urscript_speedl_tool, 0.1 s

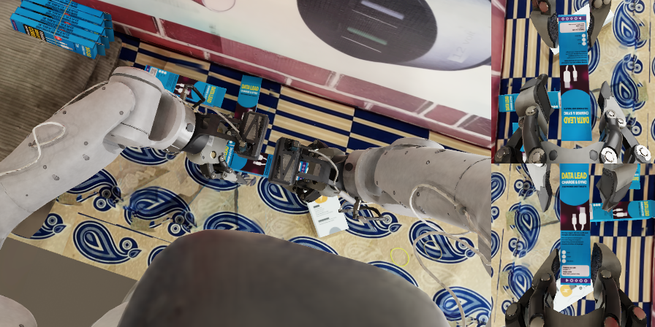R 68 907 141, -69 71 16, 23 1 97, 42. L 1 903 156, 68 71 -18, -25 0 -97, 64. Camera 1013, 0 99 16, 100 0 0

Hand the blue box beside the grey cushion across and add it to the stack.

speedl(in_tool([0.000, 0.000, 0.000, 0.00, 0.00, 0.00]), a=5) # right
rq_move(181) # right
speedl(in_tool([-0.002, 0.005, -0.062, -0.01, 0.01, -0.03]), a=5) # left
rq_move(116) # left
